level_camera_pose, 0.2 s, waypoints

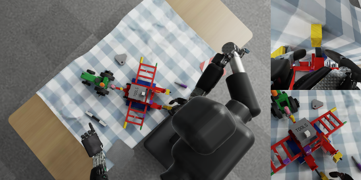R 189 1061 13, -68 72 11, -17 0 -99, 34, tips 16 21 146, -1 79 140, -2 40 81, -17 39 79, -33 39 78. L -215 960 -84, -24 71 66, -7 -69 72, 44, tips 7 19 147, 22 86 138, 14 40 79, 28 40 75, 44 41 72. Camera 1104, 0 99 10, 100 0 0
R547765253432572511483500401034t500500500i500500500m500500500r500500500l500500500 L446740229476571566493431572044t500500500i500500500m500500500r500500500l500500500

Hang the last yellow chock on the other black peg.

R546766253432572513481500402031t500499500 L446740229476571566493431572048
